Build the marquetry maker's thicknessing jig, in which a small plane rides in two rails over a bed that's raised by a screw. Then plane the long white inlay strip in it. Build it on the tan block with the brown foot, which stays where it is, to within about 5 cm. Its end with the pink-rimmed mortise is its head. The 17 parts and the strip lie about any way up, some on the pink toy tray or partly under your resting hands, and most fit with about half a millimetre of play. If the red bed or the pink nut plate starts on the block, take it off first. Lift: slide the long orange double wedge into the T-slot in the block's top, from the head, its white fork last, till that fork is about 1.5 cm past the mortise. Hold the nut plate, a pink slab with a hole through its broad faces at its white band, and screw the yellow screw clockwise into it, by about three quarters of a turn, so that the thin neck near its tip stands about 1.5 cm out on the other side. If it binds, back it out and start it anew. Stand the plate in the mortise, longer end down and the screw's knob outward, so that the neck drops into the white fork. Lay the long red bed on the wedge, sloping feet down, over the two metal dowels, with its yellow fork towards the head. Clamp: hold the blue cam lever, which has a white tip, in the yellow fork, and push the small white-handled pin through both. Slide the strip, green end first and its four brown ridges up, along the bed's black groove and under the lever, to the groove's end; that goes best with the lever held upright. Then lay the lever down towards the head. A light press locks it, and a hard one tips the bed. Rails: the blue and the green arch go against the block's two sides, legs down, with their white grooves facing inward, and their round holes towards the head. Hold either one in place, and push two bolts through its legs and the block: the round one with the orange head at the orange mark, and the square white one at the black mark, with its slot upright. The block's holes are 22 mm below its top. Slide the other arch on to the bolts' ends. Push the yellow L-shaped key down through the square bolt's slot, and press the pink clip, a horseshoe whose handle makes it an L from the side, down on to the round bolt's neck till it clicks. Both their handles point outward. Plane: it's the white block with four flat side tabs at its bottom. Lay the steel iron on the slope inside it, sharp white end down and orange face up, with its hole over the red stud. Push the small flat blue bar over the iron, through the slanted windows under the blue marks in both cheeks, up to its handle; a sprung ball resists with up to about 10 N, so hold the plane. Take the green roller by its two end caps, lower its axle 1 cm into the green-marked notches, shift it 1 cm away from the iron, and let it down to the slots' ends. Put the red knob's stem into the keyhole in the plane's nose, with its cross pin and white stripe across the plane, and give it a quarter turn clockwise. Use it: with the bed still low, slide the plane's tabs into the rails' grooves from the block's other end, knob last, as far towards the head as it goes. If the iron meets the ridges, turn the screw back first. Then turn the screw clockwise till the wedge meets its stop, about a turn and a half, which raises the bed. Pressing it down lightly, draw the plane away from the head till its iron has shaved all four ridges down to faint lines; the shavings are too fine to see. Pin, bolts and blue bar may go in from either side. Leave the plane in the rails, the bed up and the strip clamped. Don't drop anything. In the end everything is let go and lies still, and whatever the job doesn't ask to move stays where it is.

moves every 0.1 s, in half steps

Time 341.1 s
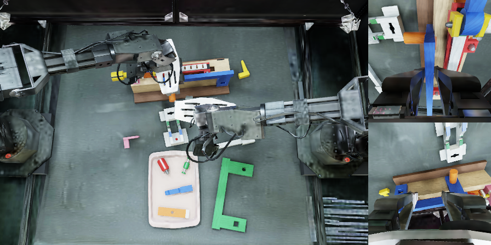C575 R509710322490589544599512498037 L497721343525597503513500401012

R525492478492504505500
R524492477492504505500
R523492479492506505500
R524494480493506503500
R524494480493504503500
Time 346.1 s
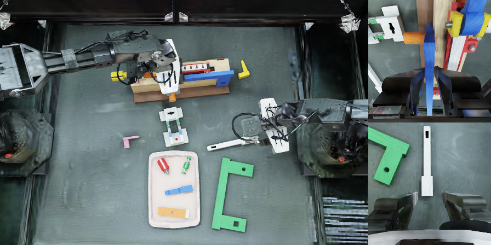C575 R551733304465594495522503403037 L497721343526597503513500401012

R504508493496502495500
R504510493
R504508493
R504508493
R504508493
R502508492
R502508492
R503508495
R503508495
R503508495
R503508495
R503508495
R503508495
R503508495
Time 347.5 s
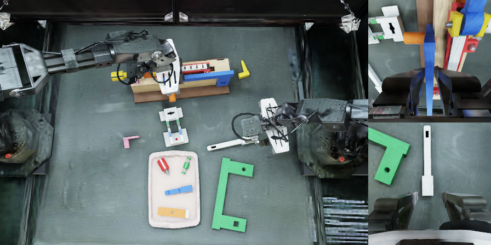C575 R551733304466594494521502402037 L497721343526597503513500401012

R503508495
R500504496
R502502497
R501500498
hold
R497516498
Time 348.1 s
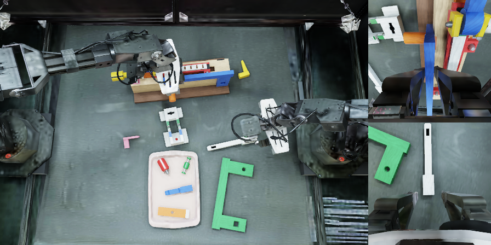C575 R551734304467594494521501402037 L497721343526597503513500401012

R497528498
R498532496
R498524496
R498520496
R500520496
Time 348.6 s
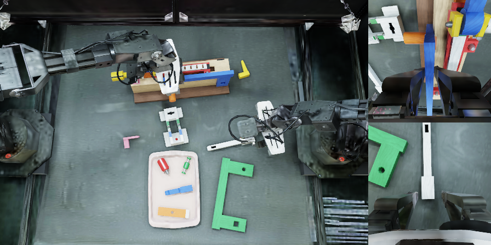C575 R550740304467594493521500402037 L497721343526597503513500401012

R499520494
R500520496
R499518497
R499516497
R502510497
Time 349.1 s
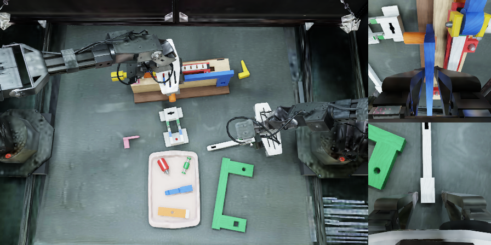C575 R550743304467594493521500402037 L497721343526597503513500401012

R504506498
R505504496
R502502497
R504502498
R504502498
R504502498
R504502498
R504502498
R502502497
R502502497
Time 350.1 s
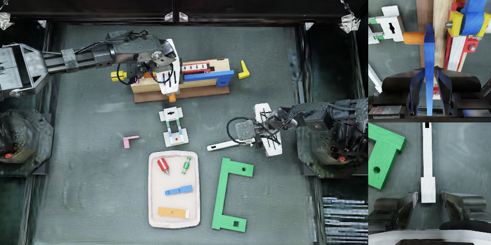C575 R550744303467594493521500402037 L497721343526597503513500401012

hold
hold
hold
R501500498500500500462
R500500500502500501462
R500500500500500500476
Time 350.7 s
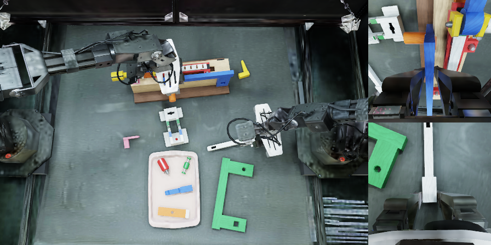C575 R550744303467594493522501402021 L497721343526597503513500401012

R500500500500500500479
R500500500500500500479
R500500500500502500479
R500478500
R500456500 L502500501499500502490
R495446497495512497490
R485446498493524493490
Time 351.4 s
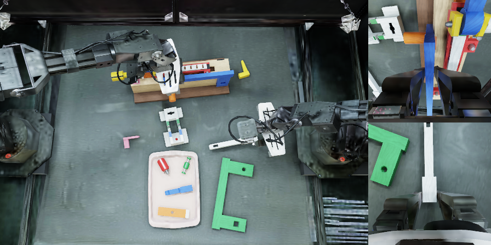C575 R551738303470595493516498401021 L497721343525597503513500401012

R483462497492532490490
R483472497495534490490
R480478497496536488490
R481484500498538487490
R480488502500540488490
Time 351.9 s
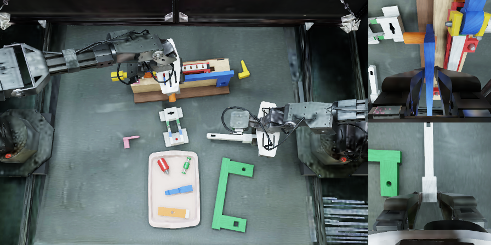C575 R550735302479598496485493401021 L497721343525597503513500401012

R480488502502540489490
R479490504504540490490
R478492505504540493490
R477492507506540494490
R476492509508540495490
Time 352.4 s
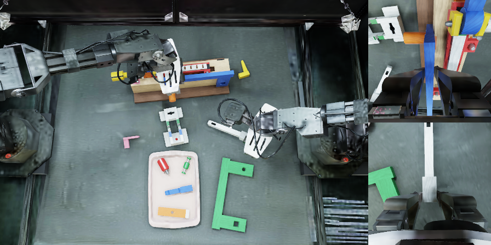C575 R548734302487599504452498412021 L497721343525597503513500401012

R474494508509540496490
R474494508508540498490
R471494508512540500490
R472494511512540500490
R469494512512540503490
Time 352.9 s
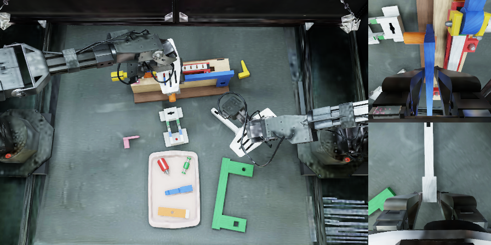C575 R544735303494599515426505433021 L497721343525597503513500401012

R468494513513540506490
R468494513515540507490
R467492515514540508490
R467490515515540509490
R466490517516538512490
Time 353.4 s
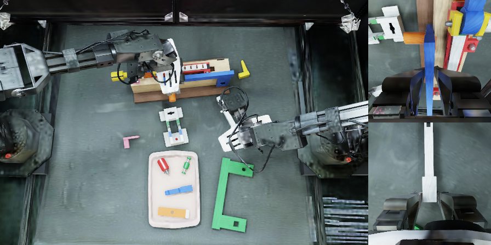C575 R539735306496597526408507462021 L497721343525597503513500401012

R475492513511522509490
R477490511509518508490
R475488513508522510490
R475488513510524511490
R474488515510524511490
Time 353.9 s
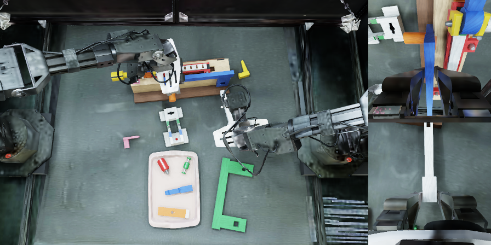C575 R536735308497595533402504479021 L497721343525597503513500401012

R475488513510522511490
R477486514510518511490
R483488508507510507490
R487488506504504505490
R488490504
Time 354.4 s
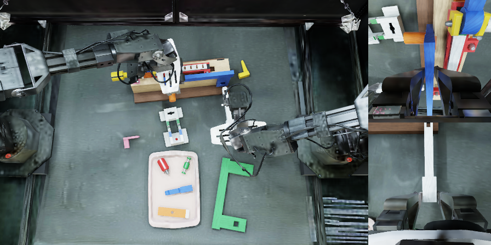C575 R534735309497593537401501489021 L497721343525597503513500401012

R488490504
R488490504
R488488504
R491490504
R491490504
R491490504
R491490504
R491490504
R491490504
R492492502
R494494501
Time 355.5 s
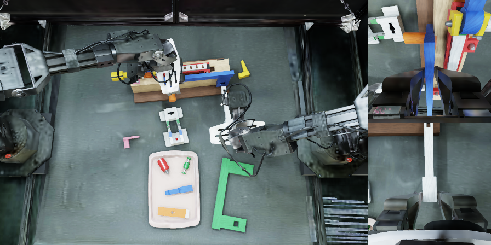C575 R533735309496593537401500489021 L497721343525597503513500401012

R497494501
R497494501
R497494501
R497494501
R497494501
R497496501
R497496501
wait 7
R500500504
R499500509498502499490
R500500512
R502502515
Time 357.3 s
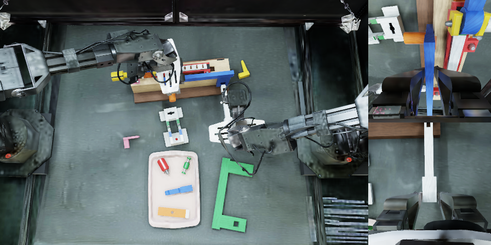C575 R533734310496593537401500490021 L497721343525597503512500401012

R501502510
R501502506
hold
hold
hold
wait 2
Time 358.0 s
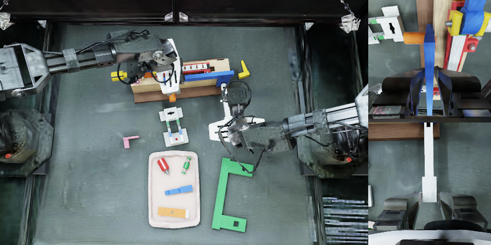C575 R533734311496593537400500490021 L497721343525597503512500401012

hold
R500500504
R500500507
R500500507
R499500509
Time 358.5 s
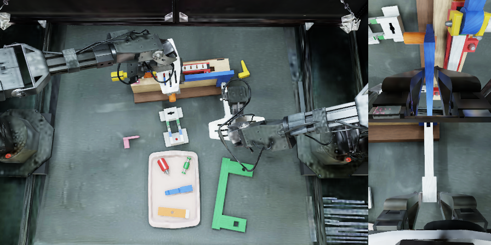C575 R533734312496593537400500490021 L497721343525597503512500401012

R499502509
R498500508
R499500509
R498500511
R500500512
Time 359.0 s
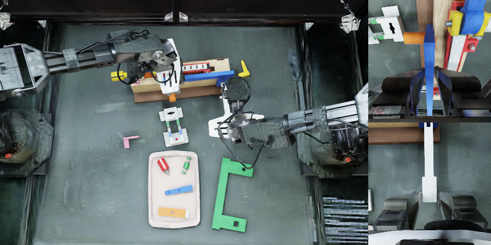C575 R533734314496593537401500490021 L497721343525597503512500401012

R499500509
R499500509
R499500509
R499500509
R498500511
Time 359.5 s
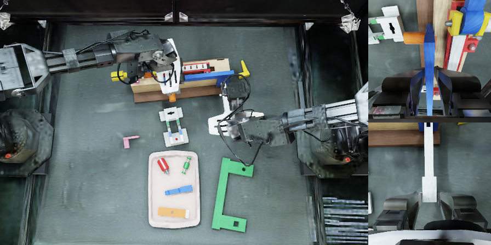C575 R533734315496593536401500490021 L497721343525597503512500401012

R498500508
R499500506
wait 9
R499502502
R496500502500502500490
R498498511
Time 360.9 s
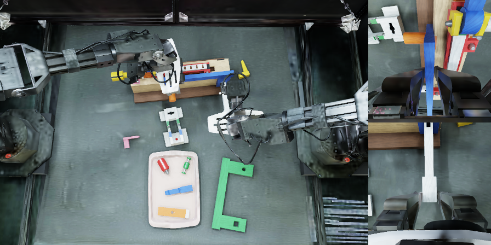C575 R532734317496593537400500490021 L497721343525597503512500401012

R501496514498500499490
R503498518
R502500515500498500490
R499502513
R499504513502502501490
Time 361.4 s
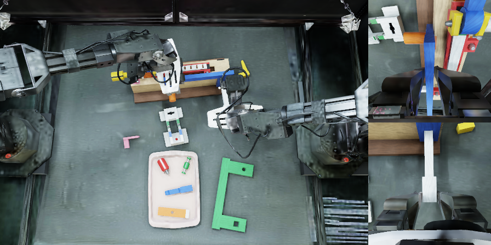C575 R532733320496593537401500489021 L497721343525597503512500401012

R499502513
R498502515498504499490
R498500508
R501498503496500500490
R503502499
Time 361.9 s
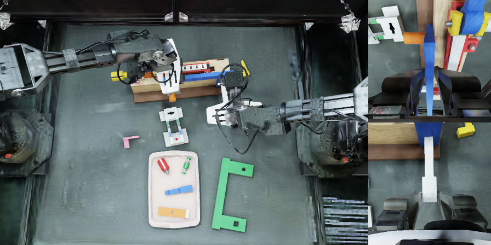C575 R532733323497593537401500490021 L497721343525597503512500401012

R502502497500498500490
R502502492
R501502491
R501502491
R502502492
R502502492
R501502491
R501502491
R501502491
R501502491
R501502491
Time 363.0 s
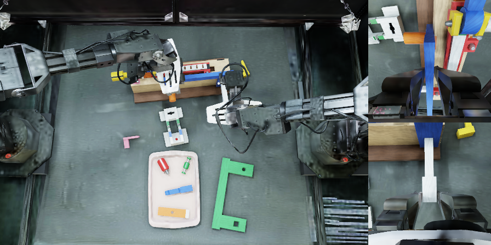C575 R532733323496593537401500490021 L497721343525597503512500401012

R502504492
R502504492
R501502494
R501502494
R501502494
R501502498498502499490
R499502502
R499500509
R499500516
R500500519497500501490
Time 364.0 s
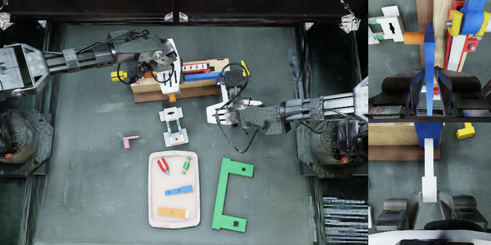C575 R532733323496593537401500489021 L497721343525597503512500401012

R500502523499500502490
R498502522
R499504521502502501490
R497502524500504500490
R495500523
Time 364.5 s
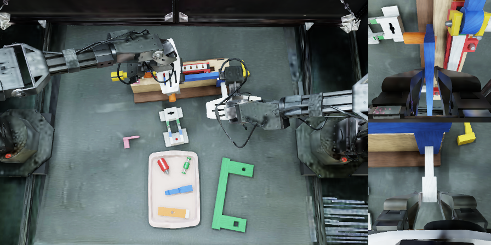C575 R531734327496593537401500489021 L497721343525597503512500401012

R498498518
R500498512498502499490
R500500507497500501490
R502502504499500502490
R499500502
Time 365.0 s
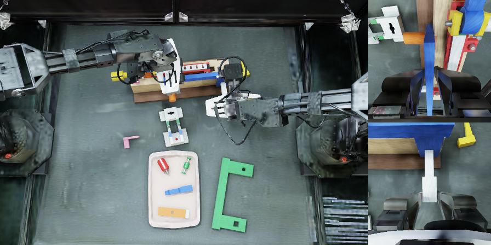C575 R531733328496593537401500489021 L497721343525597503512500401012

R498500499
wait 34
R502500501500502500490
R498500503
R499498509
R501498517498502499490
R501498522500500500490
R501500524
R498500522
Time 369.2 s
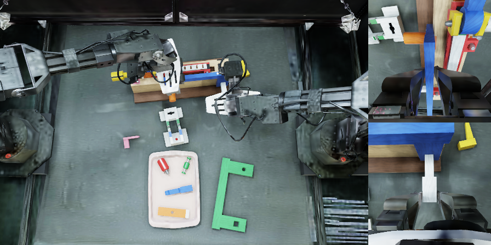C575 R531733330495593536401499489021 L497721343525597503512500401012

R498502522504502498490
R499502525
R496498526501504498490
R498498518
R499498516498502499490
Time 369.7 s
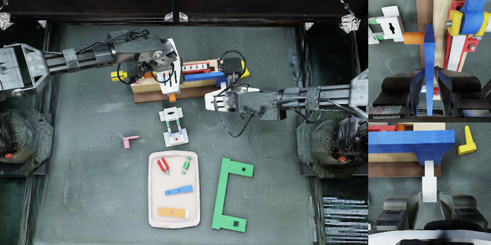C575 R530734332496593536401500489021 L497721343525597503512500401012

R502500513
R501500510501500498490
R500500504
R498500503
R498500503
R498500503
R500500504
R500500504
R500502504
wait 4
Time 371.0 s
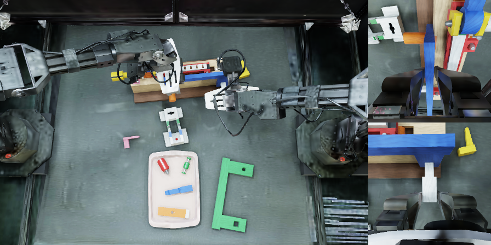C575 R530734333496593536401500489021 L497721343525597503512500401012

hold
hold
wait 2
R499500502500504500490
hold
R500498507
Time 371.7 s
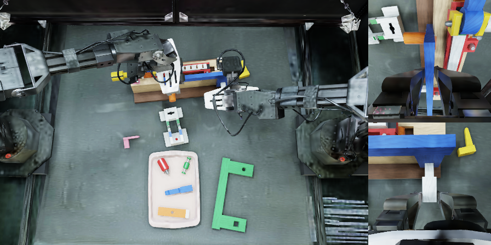C575 R530734333497593536401501489021 L497721343525597503512500401012

R501498514499500502490
R500498519
R500498523
R498500518502502501490
R498500518
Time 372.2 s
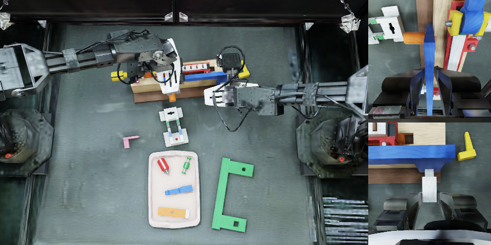C575 R530734336496593536401500489021 L497721343525597503512500401012

R497500520
R497498520500504500490
R498498522499502502490
R499496525
R500498523499500502490
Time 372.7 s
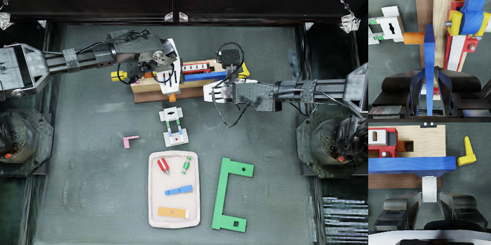C575 R530734338497593536401500490021 L497721343525597503512500401012

R500498512502498501490
R501498510
R499500509503502502490
R499498509
R499498509502502501490
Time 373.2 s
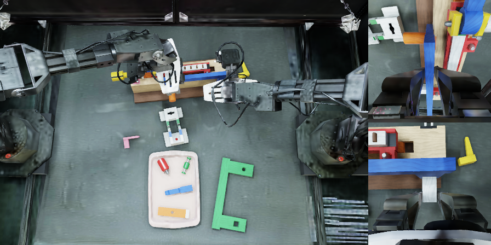C575 R530734339497593536400500490021 L497721343525597503512500401012

R499498509500500500490
R500498507
R501498503
R501500498
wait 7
R502500501500500500515 L500500500500500500515
R502500501500500500515 L499502502500500500515
R500500500500498500513 L498500499500500500512
L495502497
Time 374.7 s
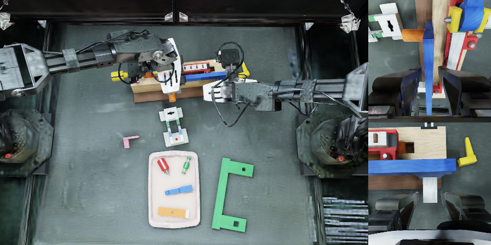C575 R529734339496593537400500490035 L498721343526596504512500401025

L495502497
L493502496
L492502498
R503478495 L489482498
R502458492 L486460496
R493442477498502503505 L478438505501504503500
R483442466497502505505 L470430514502506504500
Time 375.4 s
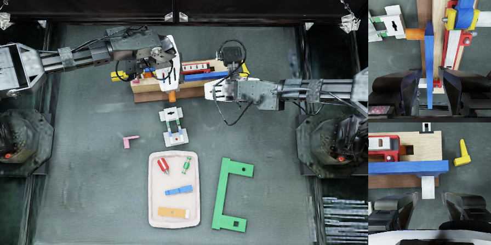C575 R530728337497593536400501491038 L497715343525597503511500401025

R472460443493504507500 L452440529504514505500
R466476430490506508500 L437450541507518507500
R465486424489506510500 L432456550507520507500
R467490421489506510500 L425468545508520510500
R472494417489506507500 L421472541508522510500
